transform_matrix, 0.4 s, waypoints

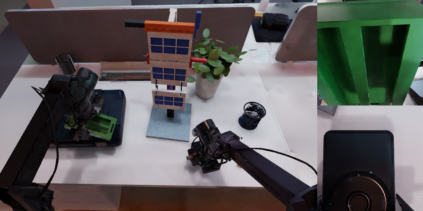R 348 -145 55, 30 4 -95, 27 -96 5, 70. L 379 267 226, 21 13 -97, 97 -17 19, 78. Camera 4 -4 815, 61 6 -79, 5 -100 -3
right matrix: 0.916 0.265 0.301 0.348 0.267 -0.963 0.037 -0.145 0.300 0.047 -0.953 0.055; gripper: 0.070
left matrix: 0.139 0.967 0.214 0.379 0.977 -0.169 0.129 0.267 0.161 0.191 -0.968 0.226; gripper: 0.078

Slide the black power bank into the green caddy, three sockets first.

right matrix: 0.839 0.480 0.258 0.337 0.464 -0.877 0.123 -0.147 0.285 0.017 -0.958 0.062; gripper: 0.029
left matrix: 0.162 0.967 0.197 0.368 0.985 -0.171 0.028 0.217 0.061 0.190 -0.980 0.195; gripper: 0.037
